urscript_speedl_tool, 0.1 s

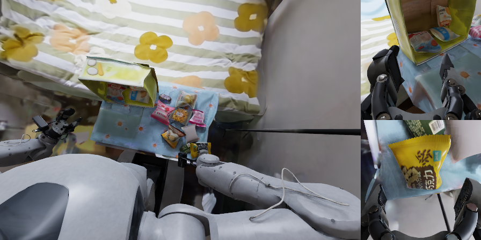R 110 792 -64, 1 98 18, 2 -18 98, 105. L -537 721 131, 69 -1 72, 72 -1 -69, 55. Camera 868, 0 99 14, 100 0 0

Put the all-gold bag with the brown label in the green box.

speedl(in_tool([-0.003, 0.001, 0.026, -0.01, 0.10, -0.19]), a=5) # right
rq_move(32) # right
speedl(in_tool([0.000, 0.000, 0.000, 0.00, 0.00, 0.00]), a=5) # left
rq_move(138) # left
